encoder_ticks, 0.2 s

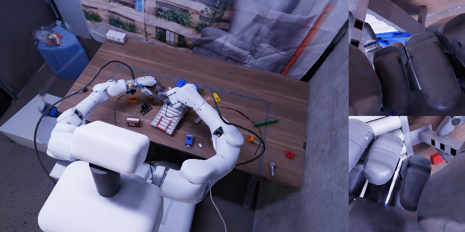R joints -1 -29 -63 -103 89 -64 -53, 545 79 135, -5 72 -70, -57 55 61, 68, tips -58 -125 242, -56 -208 241, -19 -135 144, 4 -133 146, 21 -137 140. L joints 29 38 33 -60 22 -46 -10, 573 113 94, -2 -54 -84, 95 -26 15, 9, tips -75 157 212, -76 176 214, -35 142 114, -14 142 110, 7 145 107. Camera -170 -242 1221, 48 18 -86, 34 -94 0
2040,1723,1332,876,3061,1323,1447,68,-58,-125,242,-56,-208,241,-19,-135,144,4,-133,146,21,-137,140,2375,2478,2428,1364,2297,1519,1937,9,-75,157,212,-76,176,214,-35,142,114,-14,142,110,7,145,107

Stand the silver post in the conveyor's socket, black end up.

2040,1723,1332,876,3061,1323,1447,66,-58,-125,242,-56,-208,241,-19,-135,144,4,-133,146,21,-137,140,2389,2493,2422,1294,2301,1580,1899,0,-75,157,213,-76,176,214,-35,142,114,-14,142,110,7,145,107
